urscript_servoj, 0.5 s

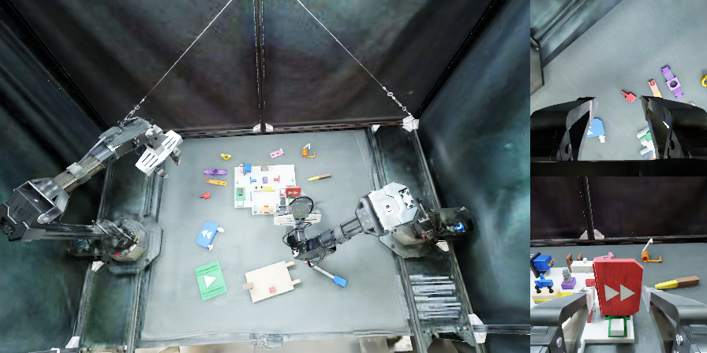R joints 13 32 22 -72 87 147, 123 -91 70, 98 1 -22, 0 -100 -3, 52. L joints 51 -17 29 1 78 -92, 195 304 171, 0 0 -100, 79 -62 0, 45. Camera -269 8 1036, 44 -1 -90, -5 -100 -2
servoj([0.2196, 0.5553, 0.3793, -1.2541, 1.5149, 2.5692]) # right
rq_move(51) # right
servoj([0.8910, -0.2900, 0.4992, 0.0115, 1.3671, -1.6127]) # left
rq_move(79) # left

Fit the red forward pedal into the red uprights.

servoj([0.2130, 0.5762, 0.3357, -1.2560, 1.5237, 2.5482]) # right
rq_move(78) # right
rq_move(76) # left
